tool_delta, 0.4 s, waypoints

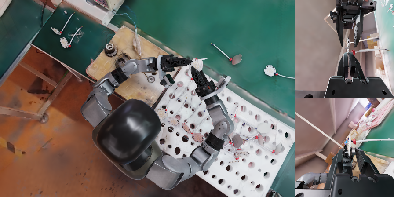R 162 757 237, -47 -14 87, 46 80 38, 27. L 144 757 260, 88 -46 -8, 46 81 36, 1. Camera 987, 0 98 17, 100 0 0

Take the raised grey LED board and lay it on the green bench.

R503499500500501499503 L495499498500498501499
